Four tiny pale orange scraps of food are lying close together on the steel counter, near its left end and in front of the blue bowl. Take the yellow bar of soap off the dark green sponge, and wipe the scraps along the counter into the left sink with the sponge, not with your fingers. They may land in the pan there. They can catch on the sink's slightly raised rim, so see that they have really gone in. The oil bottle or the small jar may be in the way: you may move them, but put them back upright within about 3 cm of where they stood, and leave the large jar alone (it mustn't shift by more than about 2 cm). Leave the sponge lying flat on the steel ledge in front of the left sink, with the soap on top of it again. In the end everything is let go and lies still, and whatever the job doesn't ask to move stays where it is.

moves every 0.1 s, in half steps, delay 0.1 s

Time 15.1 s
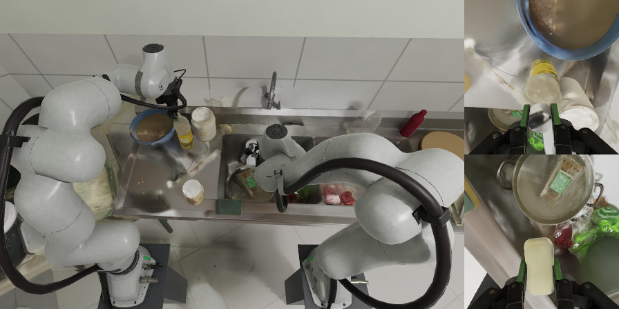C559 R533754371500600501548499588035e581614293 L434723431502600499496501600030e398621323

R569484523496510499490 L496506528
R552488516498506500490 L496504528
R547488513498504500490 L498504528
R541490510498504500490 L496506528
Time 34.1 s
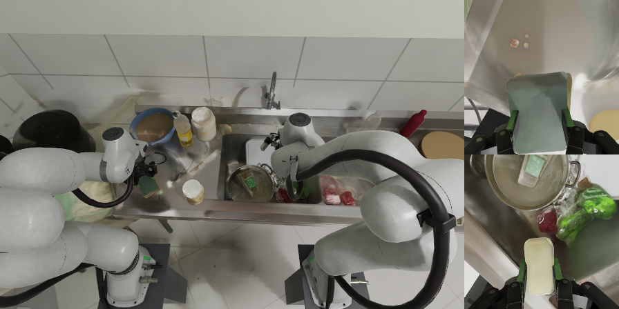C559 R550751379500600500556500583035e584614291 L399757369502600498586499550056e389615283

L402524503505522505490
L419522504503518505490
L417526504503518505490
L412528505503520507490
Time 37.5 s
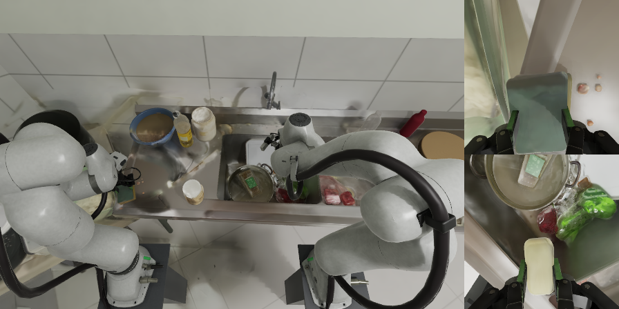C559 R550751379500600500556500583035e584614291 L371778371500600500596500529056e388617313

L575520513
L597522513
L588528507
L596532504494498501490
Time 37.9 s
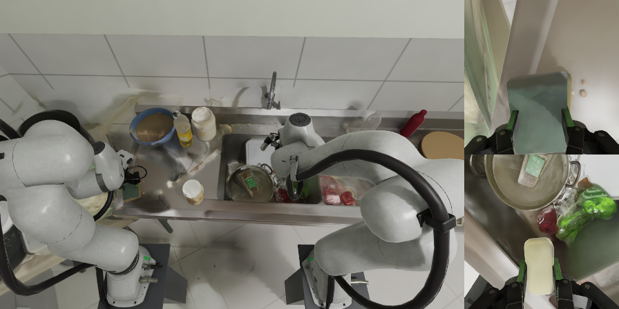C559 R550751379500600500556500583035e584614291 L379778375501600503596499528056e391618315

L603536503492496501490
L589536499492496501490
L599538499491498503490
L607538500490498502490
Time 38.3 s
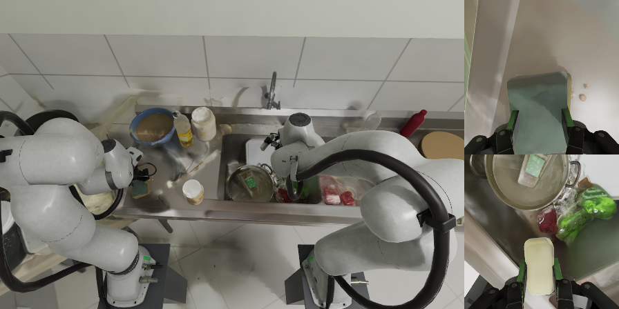C559 R550751379500600500556500583035e584614291 L387778378501600504596498528056e394618317

L594538496490498502490
L604538497490498502490
L610540496490498502490
L594540492488498502490
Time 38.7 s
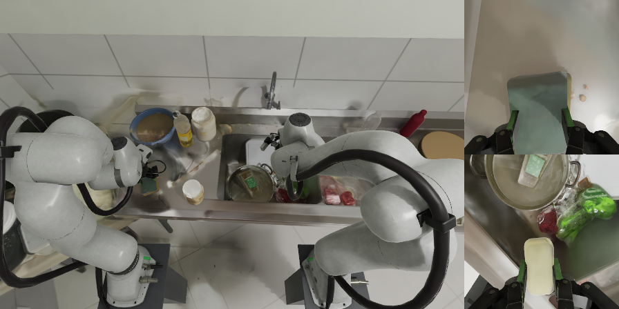C559 R550751379500600500556500583035e584614291 L398778382501600505596497529056e397619318

L602540493487500504490
L608542494487500504490
L595540490487500504490
L600542493487502504490
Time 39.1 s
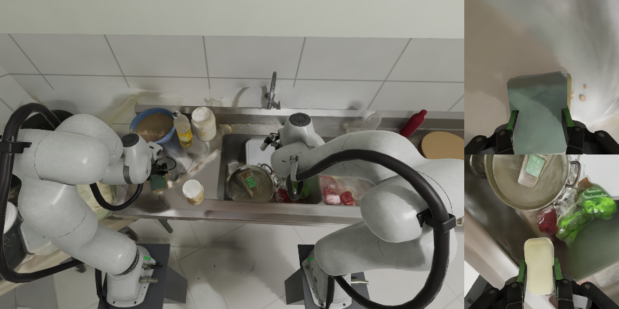C559 R550751379500600500556500583035e584614291 L409778385502600505595497530056e401620320

L606544494487502504490
L590542491487500504490
L598544495489502504490
L602546497489502504490
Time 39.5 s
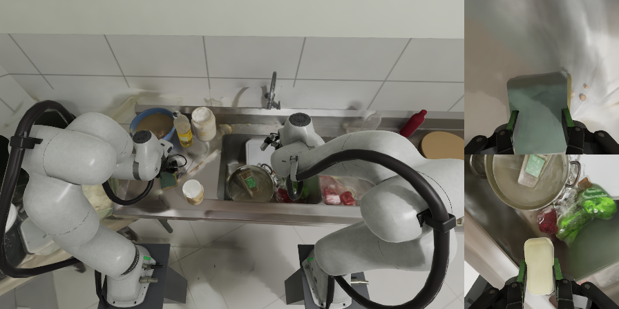C559 R550751379500600500556500583035e584614291 L419778388502600504596497529056e405621322

L588544493491502505490
L598546497491506507490e563532540
L604546497491510507490e566536542
L590546495491508507490
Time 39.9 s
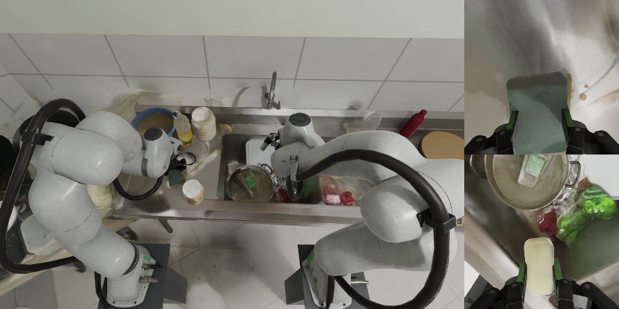C559 R550751379500600500556500583035e584614291 L429778391502600504596497527056e409622323

L596548496491518507490
L600550495493528507490
L584548493493526507490
L586548491493528505490
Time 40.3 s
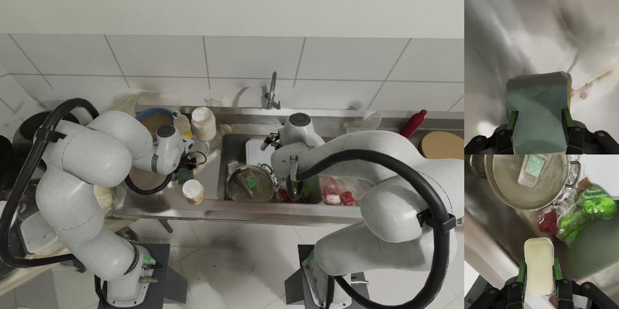C559 R550751379500600500556500583035e584614291 L439778393502600503598498519056e413624325

L587550489493532505490
L583550486493532505490
L581548484493530505490
L574548481493526505490
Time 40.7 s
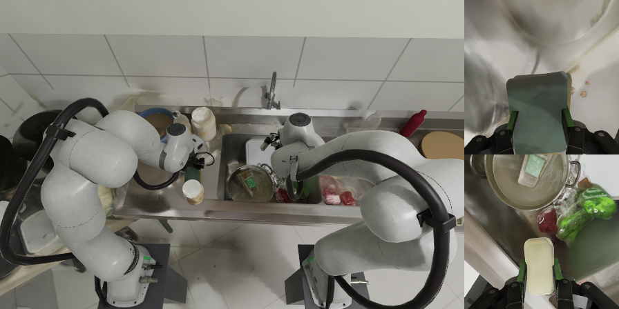C559 R550751379500600500556500583035e584614291 L448778394502600502600498506056e416625326

L566548480493522505490
L556548478495518505490
L550548477495514503490
L548546477495510503490
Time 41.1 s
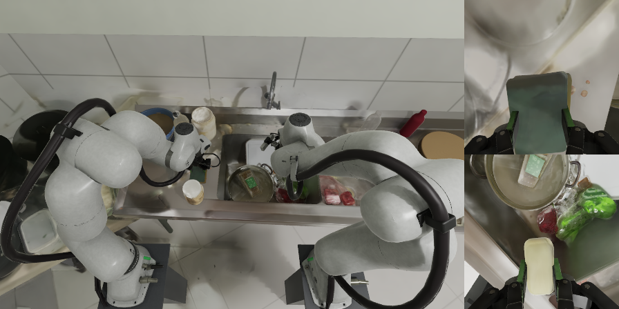C559 R550751379500600500556500583035e584614291 L454779394501600502600499497056e418627327

L546548477493508503490
L546548477493506503490
L544548476493506503490
L546548475493512505490
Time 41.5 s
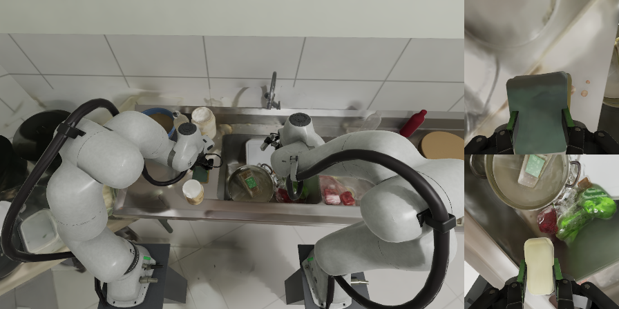C559 R550751379500600500556500583035e584614291 L457779394502600502600498496056e419627327

L546546475495518505490
L549548473495522505490
L549550473493526503490
L544550474493526503490
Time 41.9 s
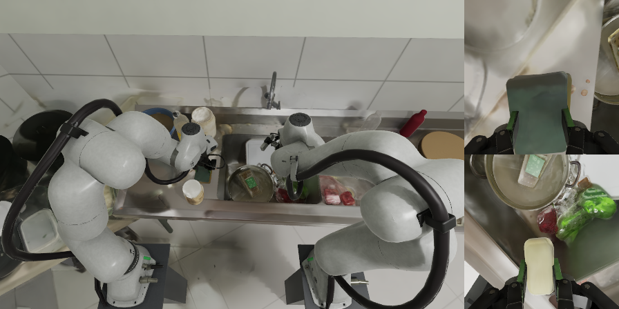C559 R550751379500600500556500583035e584614291 L460779394501600503599499489056e420627327

L540550474493528505490
L541550472493528505490
L547550473493530503490
L551548471493530503490
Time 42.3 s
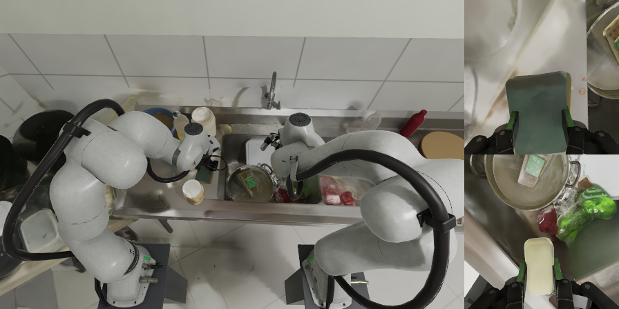C559 R550751379500600500556500583035e584614291 L462779394501600503598500479056e421628328

L547550471493528503490
L545550472493526503490
L547552473493524503490
L553546472493522503490
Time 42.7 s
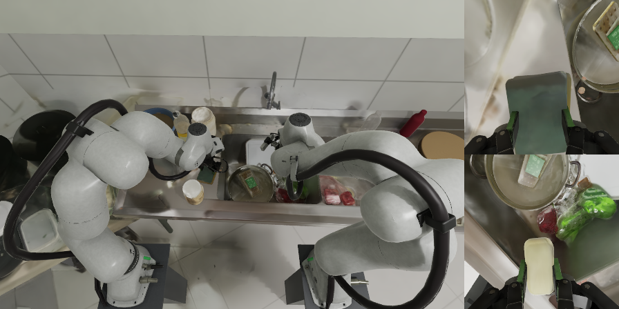C559 R550751379500600500556500583035e584614291 L466779394501600503595500468056e422629328

L559544471493518503490
L557534470493504503490
L561526469493494503490
L555528470493486503490
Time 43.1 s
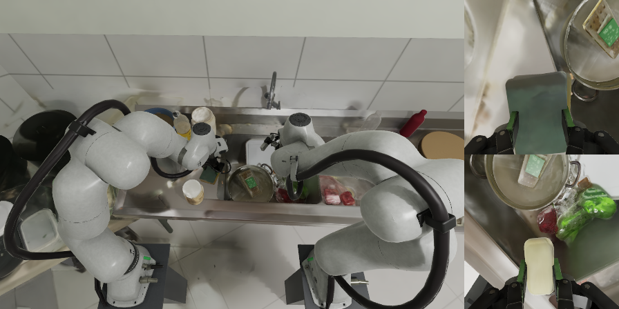C559 R550751379500600500556500583035e584614291 L471778394501600503593500464056e423629328

L549530471493482503490
L540532474493480503490
L534534477493480503490
L532534478493480503490
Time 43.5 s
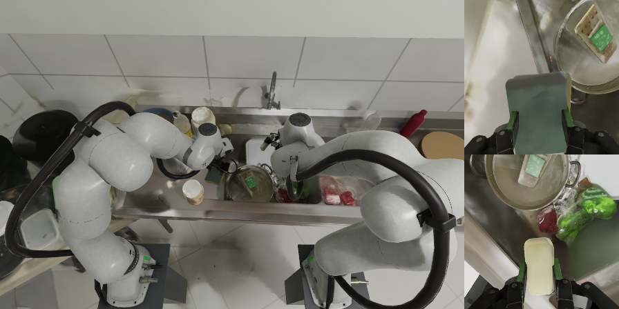C559 R550751379500600500556500583035e584614291 L475778393501600502595500470056e425630328

L527534480493484503490
L523534479493488503490
L519536481495490503490
L515538480495492503490
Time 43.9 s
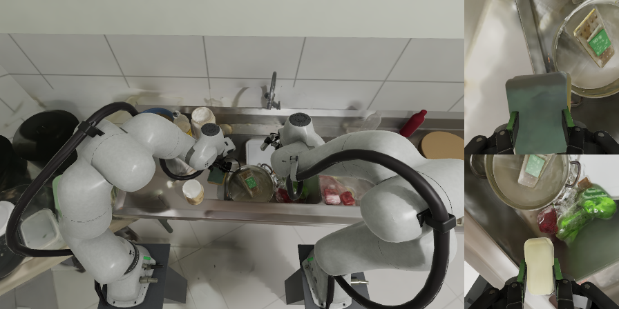C559 R550751379500600500556500583035e584614291 L477779392501600502597500475056e426631328

L515540480495494503490
L500500500500500500490
hold
L500498500
L498498498
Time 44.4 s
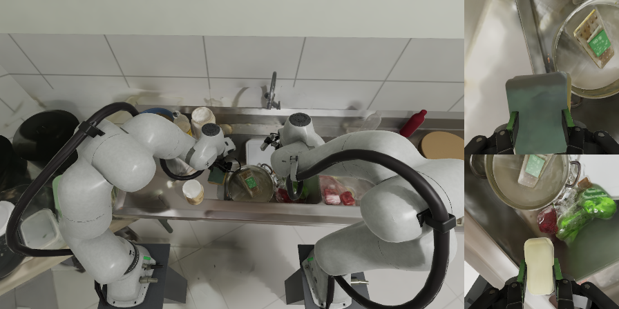C559 R550751379500600500556500583035e584614291 L477779392501600502597500476056e426631328

L496498497
L497496495
L497496495
L497496495
L497496495
L497496495
L495498495
L495498495
L495498495
L495498495
L495498495
L499480496500484500490
L503462494498468500490
L507446493498454500490
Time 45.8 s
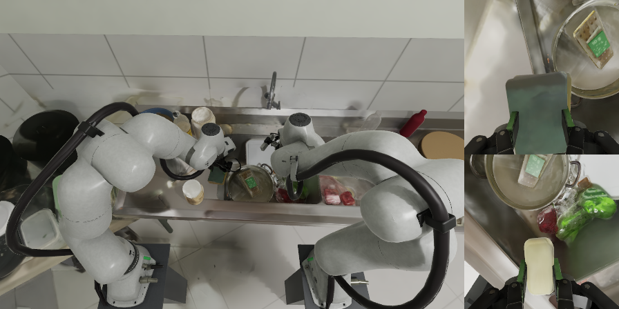C559 R550751379500600500556500583035e584614291 L478778393501600502598499478056e426630328

L512434490498446500490
L513432482498442500490
L512438474498442500490
L508452461498442500490
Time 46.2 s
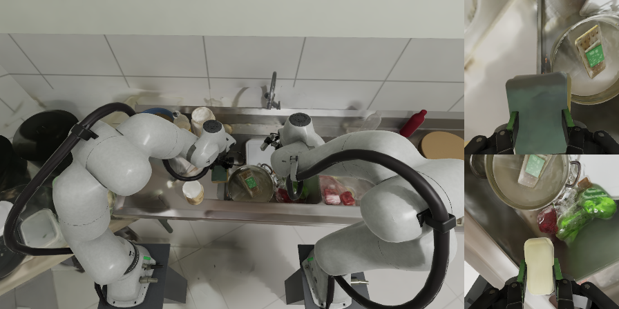C559 R550751379500600500556500583035e584614291 L480773392501600502600499503056e425628324

L506464450498442500490
L501476439498442500490
L500480433498440500490
L498482431498440500490
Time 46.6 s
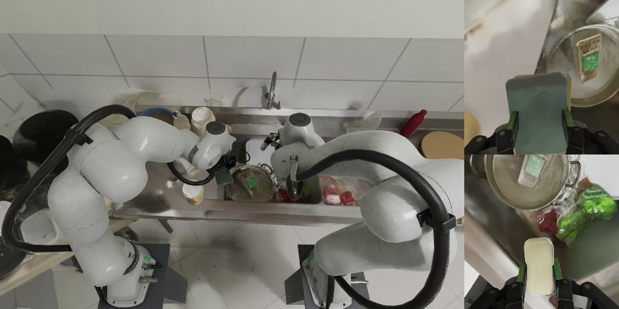C559 R550751379500600500556500583035e584614291 L483770385500600501594499533056e424626320

L500480431498440498490
L500480433498442498490
L500480433501442496490
L502480436501442496490
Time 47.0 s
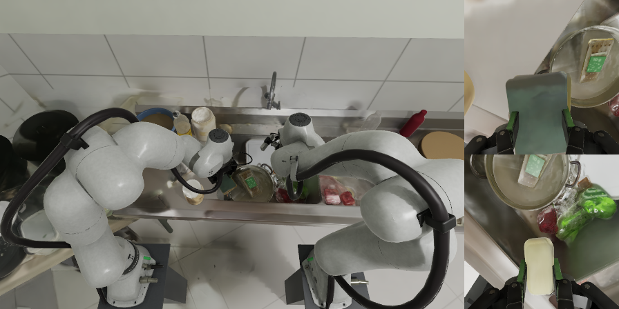C559 R550751379500600500556500583035e584614291 L484770375499600500582501558056e424624316

L502480436501440496490
L502480436501440496490
L502480436501440496490
L502480436501442496490
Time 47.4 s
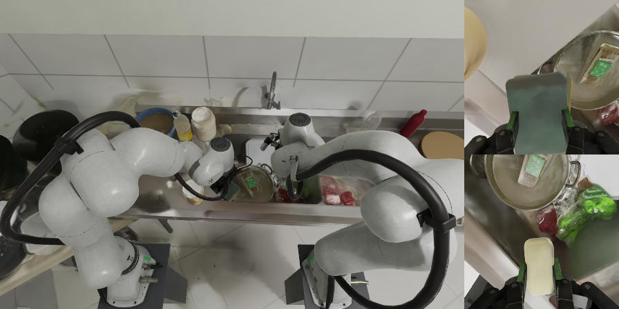C559 R550751379500600500556500583035e584614291 L486770367499600500565500576056e423623312

L502480436501442496490
L504480436501442496490
L504482436499442496490
L503484440499442496490
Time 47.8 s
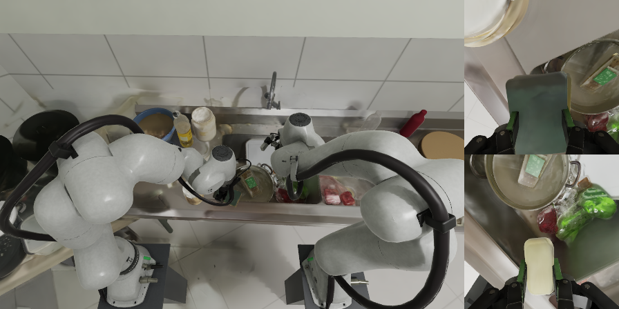C559 R550751379500600500556500583035e584614291 L488770357500600500538500592056e423622309

L501486441499442496490
L499498451501452496490
L498508459501462496490
L496510471500474498490
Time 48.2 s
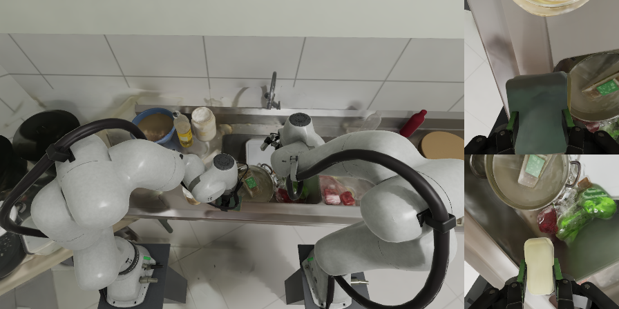C559 R550751379500600500556500583035e584614291 L489771350500600500516500599056e423621307

L496516483500482498490
L497518491500488498490
L501522496500492498490
L500524498500494498490
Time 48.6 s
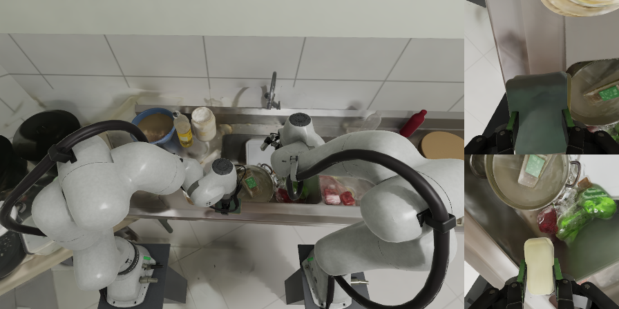C559 R550751379500600500556500583035e584614291 L488773348501600500511500599056e424622306

L503522496
L503522496
L505520497
L505514497
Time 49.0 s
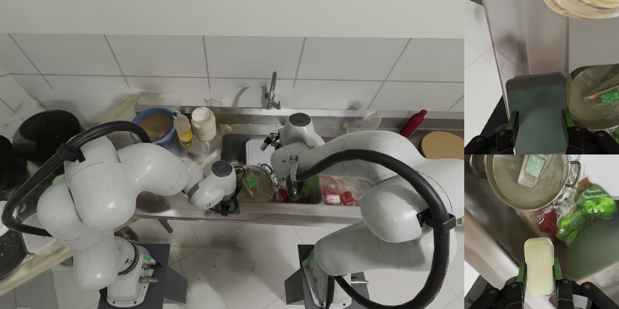C559 R550751379500600500556500583035e584614291 L488777348501600500509500600056e426623307

L505508497
L504502499
L506500499
L504500499
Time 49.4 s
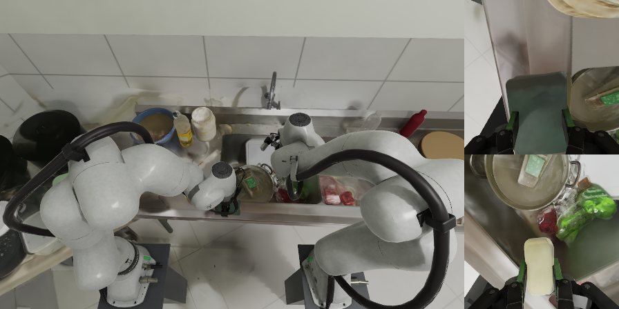C559 R550751379500600500556500583035e584614291 L488778348501600500509500600056e427623307

L502500500
hold
hold
hold
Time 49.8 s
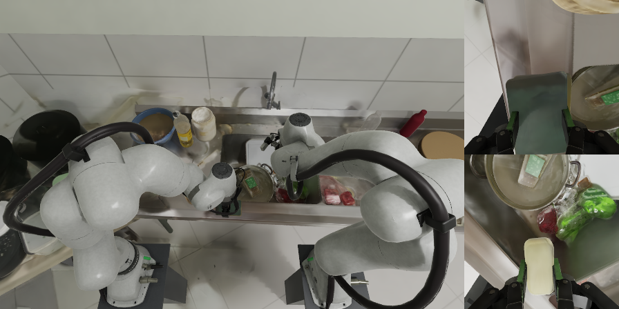C559 R550751379500600500556500583035e584614291 L488778347502600500509500600056e427623307

L500500502500500500535
L500500502500500500535
L500500502500500500535
L500500502500500500526
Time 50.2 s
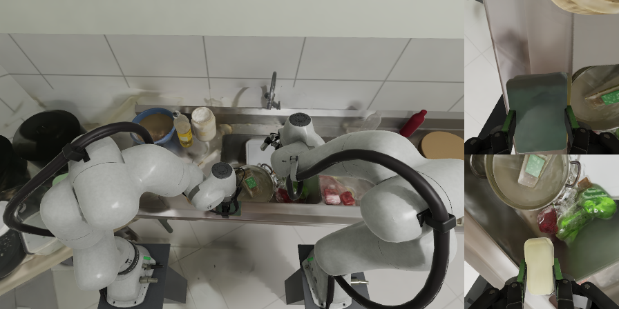C559 R550751379500600500556500583035e584614291 L488778347502600500509500600071e427623307

L500500500500500500512
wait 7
L500470502
L500440502
L498420502
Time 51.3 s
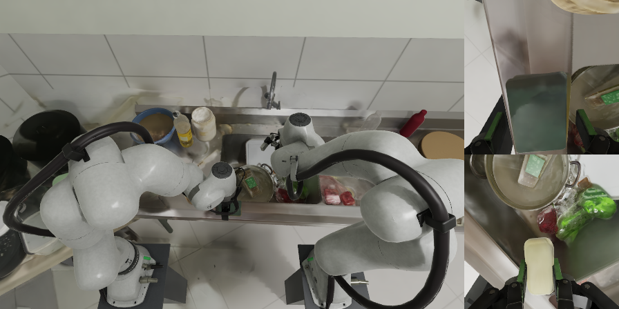C559 R550751379500600500556500583035e584614291 L489777348502600500509500600090e426623307

L486400514
L474388524500496502500
L465386531502494502500
L466408525502494502500
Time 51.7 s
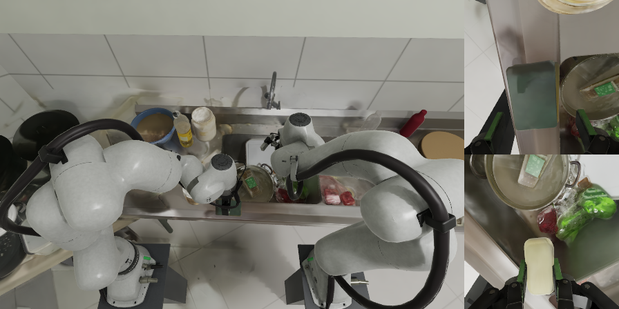C559 R550751379500600500556500583035e584614291 L489766350502600499510500599090e419620305

L460422534502494502500
L453432545501492504500
L445436556501492504500
L452446549501494504500
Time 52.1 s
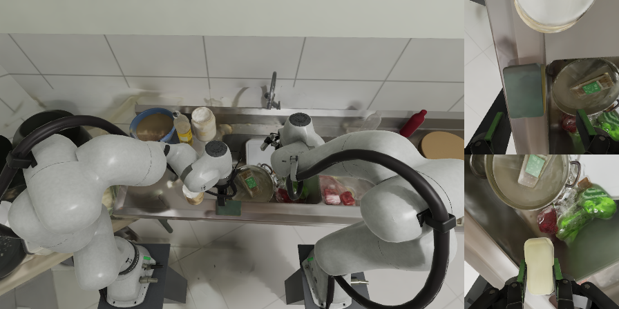C559 R550751379500600500556500583035e584614291 L485756356503600499508500600090e410617303

L451442553
L451440555501498504500
L446434563
L454442552
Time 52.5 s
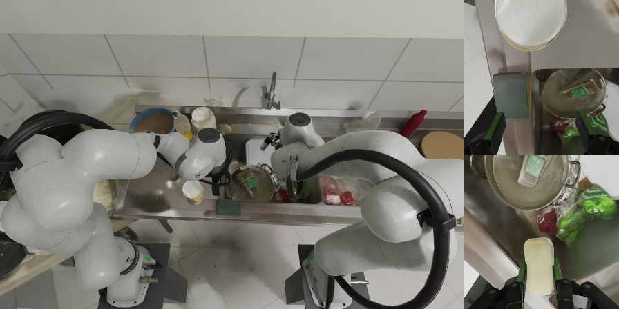C559 R550751379500600500556500583035e584614291 L479749366502600500504500600090e404616303

R481502489500496500490 L451440553500498502500
R461504480500492500490 L449440555
R442506471500488500490 L444436562499498504500
R448508472500490500490 L452444551
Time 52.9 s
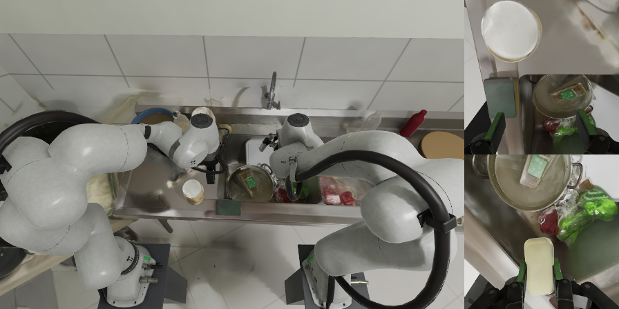C559 R548751378500600500554500584035e584614291 L474743374502600499503500600090e401615303

R438510466500490500490 L451442553
R433512462500490502490 L451442553501498504500
R422516456500488502490 L446438561
R433514464500490502490 L452446551
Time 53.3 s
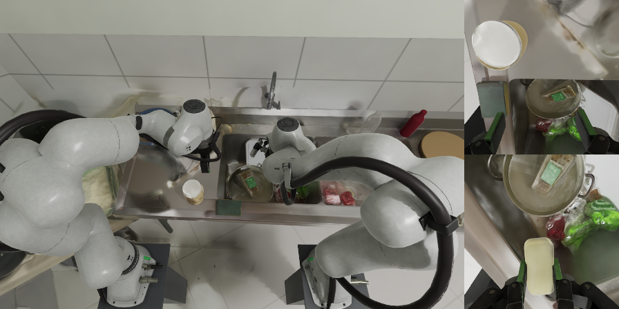C559 R538751373501600500546500589035e583614290 L468736384502600499501501600090e398615303

R431516463500490502490 L449442553501498504500
R428516467502490502490 L447440555
R418516465502490502490 L444436560501498506500
R430514471502492502490 L450444551
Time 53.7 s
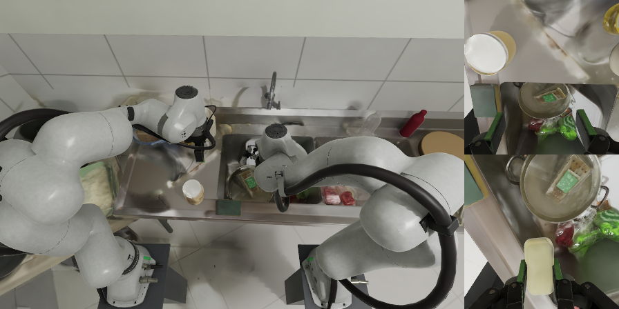C559 R529752367501600499538500593035e581614291 L463729392502600500499500600090e397615303

R426516471502492502490 L449444553
R424516470502490502490 L449444557499498506500
R414518467501488504490 L444442564499496506500
R428516471499492504490 L451452555499496506500
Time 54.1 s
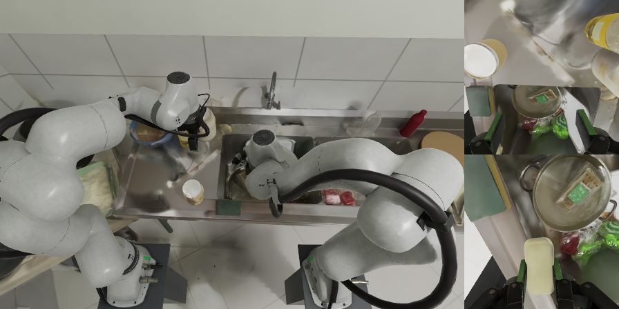C559 R521753362502600500531500595035e579615292 L458723399503600500498500600090e396615304

R424516470499492504490 L452460562499498506500
R422516468500490502490 L451466567499498506500
R412518464502488502490 L448468577499498508500
R426516471502492502490 L456474564497496508500
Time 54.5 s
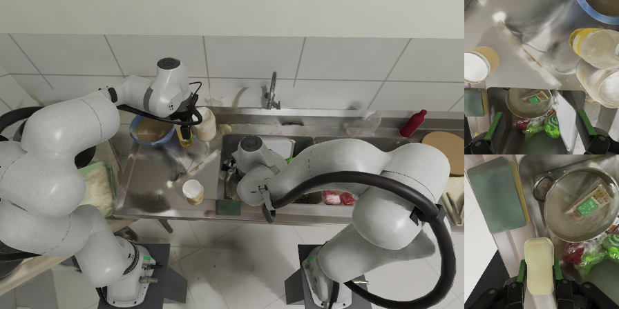C559 R511754357501600499524500597035e576615294 L451716408502600501497499600090e396615305

R426518471502490502490 L455482568497498506500
R426518471502490502490 L457490572
R422518470502488502490 L452492578
R431516475504490503490 L457494568495498503500
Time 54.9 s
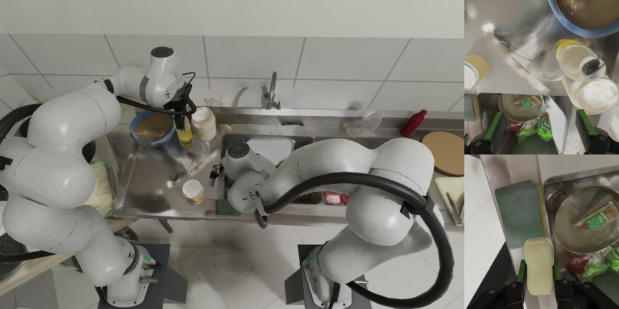C559 R500755352501600498517501599035e572616297 L445714418501600502496498600090e399616309

R444526481504492503490 L460496563495498503500
R459534490504494501490 L468498554
R469540493 L470498548
R472538496 L474498541
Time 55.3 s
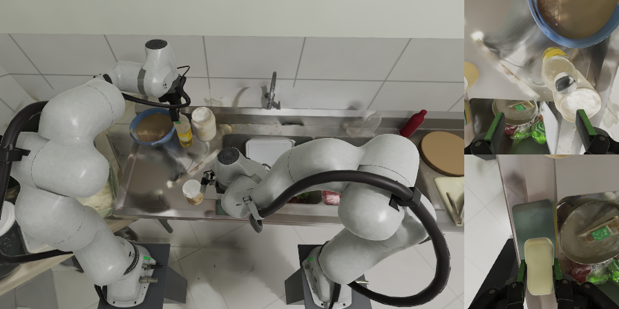C559 R493758348501600499511501599035e568617301 L439714428501600501496499600090e404618315

R472534496504500503490 L477498533
R474528496 L482496528
R478524497504498503490 L482494524
R481520495 L483494522
